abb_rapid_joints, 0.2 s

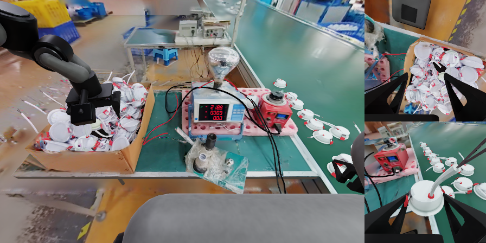R joints -13 113 -80 -117 92 -58 -5, 299 -483 104, 89 -18 -42, -25 -96 -13, 75. L joints -90 76 -82 -97 -19 -61 -63, 380 294 250, 0 0 -100, -25 97 0, 81. Torso joints 600. Base. Camera 64 59 556, 70 0 -72, 0 -100 0
T_ROB_R: MoveAbsJ [-13.1,112.6,-79.7,-117.3,92.2,-57.9,-5.2], vmax, fine, tool0;
T_ROB_R: g_MoveTo 75.0;
T_ROB_L: MoveAbsJ [-90.0,75.8,-82.1,-97.4,-18.6,-61.2,-62.5], vmax, fine, tool0;
T_ROB_L: g_MoveTo 81.2;
Set_torso [600.0];
Set_base [0.0,0.0,0.0];

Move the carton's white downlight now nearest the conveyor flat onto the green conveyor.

T_ROB_R: MoveAbsJ [-11.9,111.4,-80.6,-115.8,95.8,-59.0,-3.9], vmax, fine, tool0;
T_ROB_R: g_MoveTo 54.5;
T_ROB_L: MoveAbsJ [-89.0,77.5,-81.6,-95.0,-20.0,-62.9,-60.9], vmax, fine, tool0;
T_ROB_L: g_MoveTo 81.3;
